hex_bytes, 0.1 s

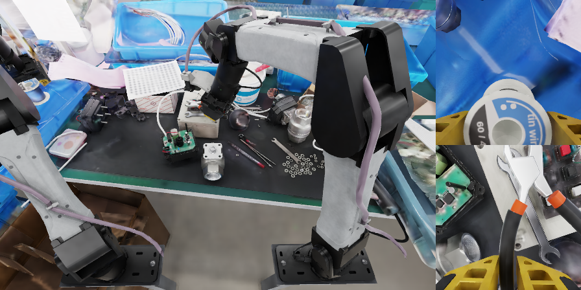R -13 446 432, -26 96 12, 44 1 90, 12. L -543 420 513, -23 93 27, 80 3 60, 58. Camera 566, 0 81 59, 100 0 0

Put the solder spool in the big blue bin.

7F28037FE800800800FFF7E37D787E7E27E3858D45
